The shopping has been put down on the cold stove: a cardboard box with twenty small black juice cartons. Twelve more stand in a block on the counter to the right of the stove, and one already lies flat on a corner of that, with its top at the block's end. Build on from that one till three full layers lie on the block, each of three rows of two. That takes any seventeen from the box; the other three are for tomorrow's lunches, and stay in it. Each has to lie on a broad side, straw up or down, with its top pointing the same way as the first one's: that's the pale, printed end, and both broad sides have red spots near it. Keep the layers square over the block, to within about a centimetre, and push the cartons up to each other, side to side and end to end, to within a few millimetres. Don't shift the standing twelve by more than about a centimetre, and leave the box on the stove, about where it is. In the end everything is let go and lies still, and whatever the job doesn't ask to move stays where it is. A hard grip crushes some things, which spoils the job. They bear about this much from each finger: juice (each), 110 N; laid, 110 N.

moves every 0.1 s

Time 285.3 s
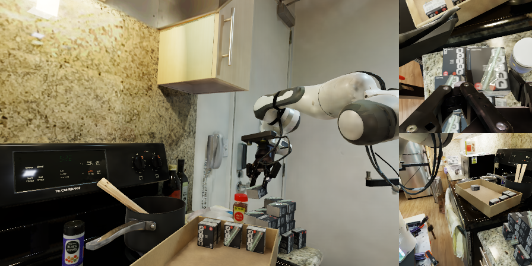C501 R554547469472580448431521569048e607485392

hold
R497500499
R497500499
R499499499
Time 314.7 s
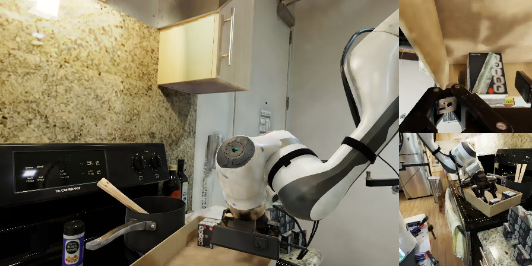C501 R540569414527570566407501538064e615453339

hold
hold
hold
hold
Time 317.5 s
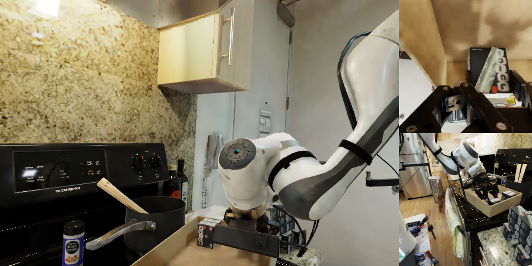C501 R542569418527570566407500537049e615453340

R492489495500500502490
R484479491501500503490
R484468489497502505490
R488459490492504505490
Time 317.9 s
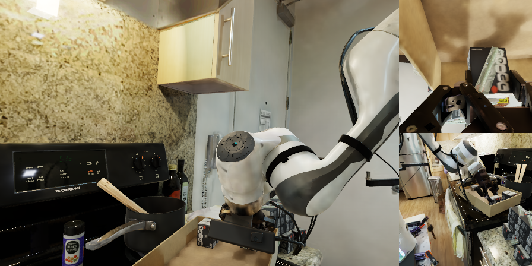C501 R537566415524572565407498536049e616453339

R494449498482508508490
R498443506474511510490
R502444519464515513490
R503448529457517515490
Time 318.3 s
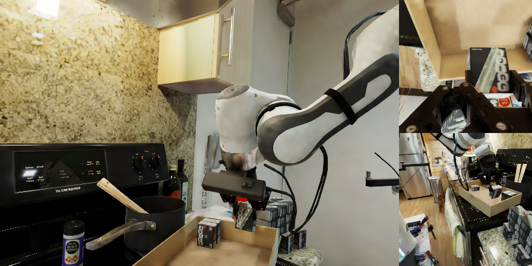C501 R535552415519590538412499547049e622451339

R504456538454519518490
R501463544453519519490
R498475546457517518490
R495485546461515516490
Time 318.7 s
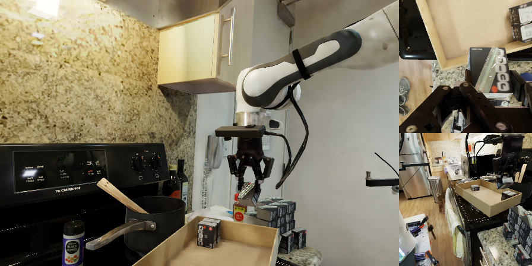C501 R538540427500600491422506562049e619453347

R493495541467512512490
R492500536472509510490
R493503534474508509490
R496502534475508509490
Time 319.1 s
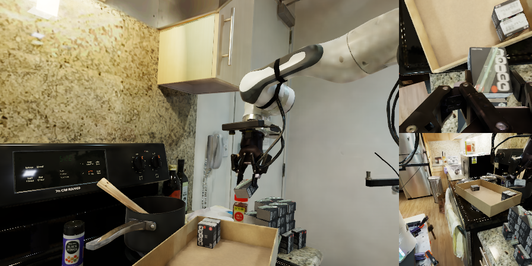C501 R537540438484592465428513568049e609460360

R500503534476507508490
R503504534478507508490
R504506532480505507490
R504507529482504506490
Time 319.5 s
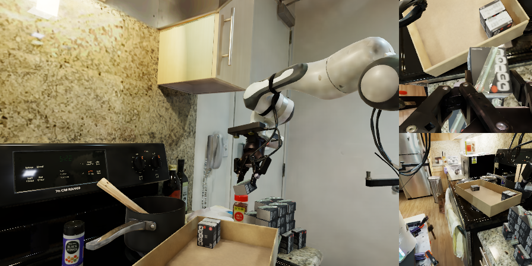C501 R539541448472582450431520570049e605470374

R504508526483503505490
R504508523484502505490
R506509519486501504490
R507510517487501503490
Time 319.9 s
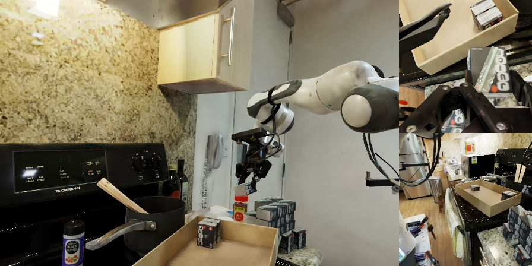C501 R541545456467574442432524570049e604479385

R508509513488500502490
R507508509489500502490
R505504505491499501490
R502499501493500501490
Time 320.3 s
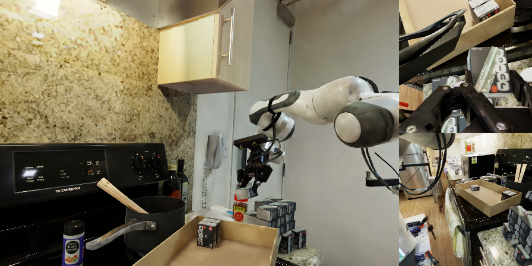C501 R543549460465571438432526568049e605487392

R501495498494500500490
R500493496495500500490
R501492494494500500490
R502493494494500500490
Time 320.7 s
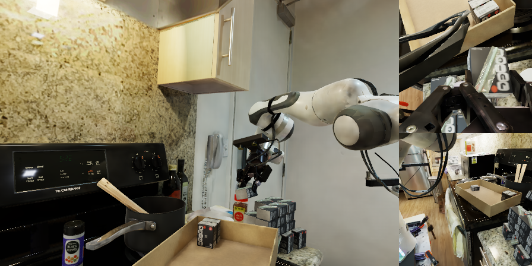C501 R542549460466570437431527567049e605488393

R502495496495501500490
R501498499496501499490
hold
hold
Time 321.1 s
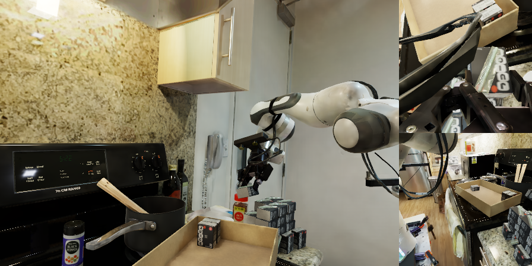C501 R543548459465567435432530567049e606490394

hold
hold
hold
hold
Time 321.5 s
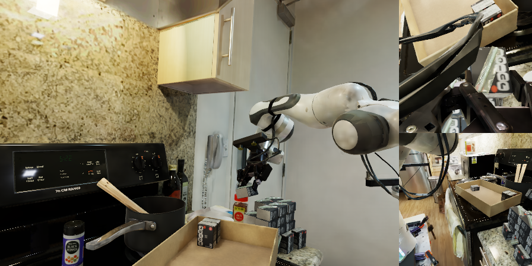C501 R543548459466567434432530567049e606491395

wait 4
R503508497
R505516496
R508523496
R510528497
R513526498
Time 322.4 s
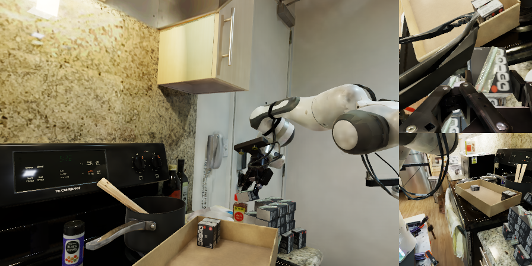C501 R544553459465566433432532567049e606491395

R515523499
R516517500503499500490
R516512502504499500490
R514508502504499500490
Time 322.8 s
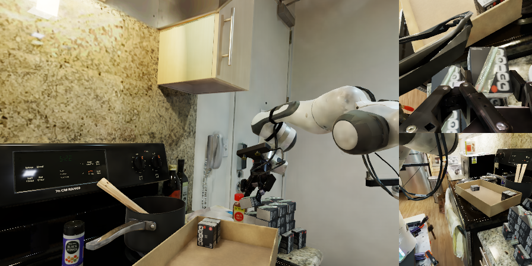C501 R546557459464565433433531567049e606491395

R513505502504499500490
R511503501503499500490
R509502500503499499490
R508502500503498499490
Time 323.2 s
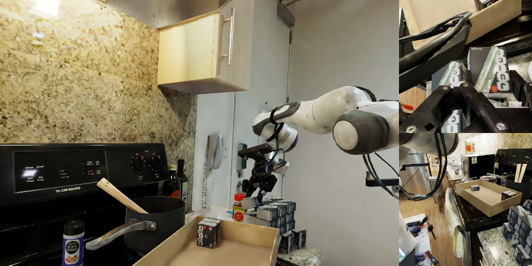C501 R548557460464566434433531567049e606490395

R507502499503498499490
R507502499503498499490
R507502499503498500490
R506502499
R504501499
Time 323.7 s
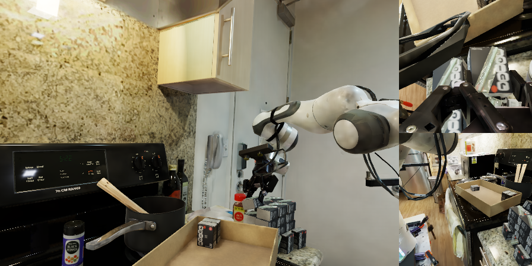C501 R549557460465567434432530567049e606490395

R503501499
R502501499
R501501499
hold
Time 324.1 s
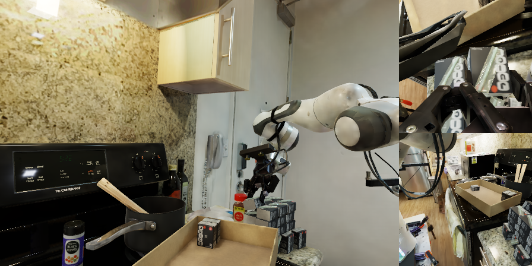C501 R549558459465567435431529567049e606488394

hold
hold
hold
hold
R499500501500500500515
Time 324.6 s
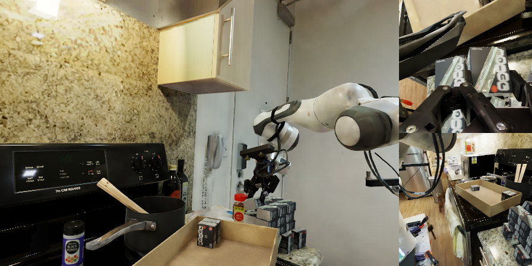C501 R550558459465567435432529567049e606488394

R499500501500500500515
R499500501500500500514
R499501501500500500506
hold
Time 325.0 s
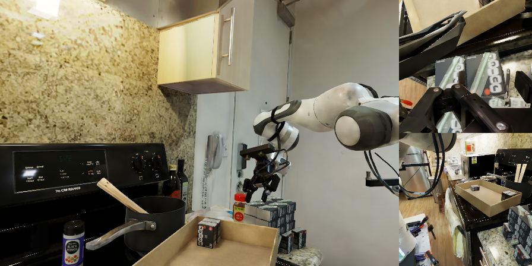C501 R549558459465567435431529567064e606488393

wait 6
R496501494
R492501488
R495500486
R499499485
R505497486
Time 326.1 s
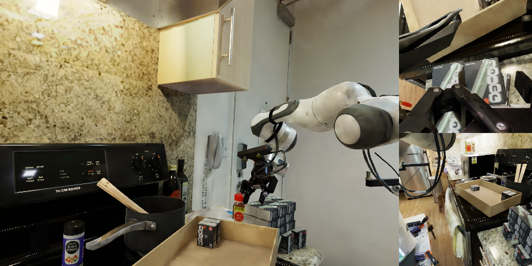C501 R547559457466567434431530566064e605487392

R509496488
R509497490
R507497492
R505498493
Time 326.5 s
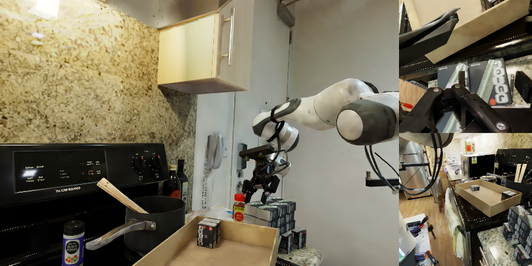C501 R548558456465567435432530567064e606485391

R504499494
R504499494
R504499495
R503498496
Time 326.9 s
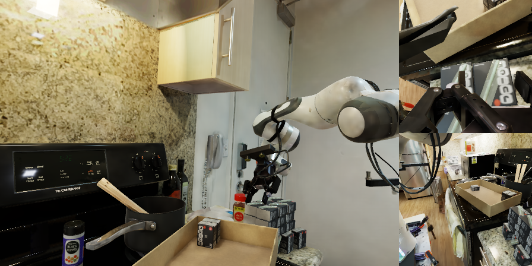C501 R549558455465567435431529567064e606484390

R502498498
hold
hold
hold
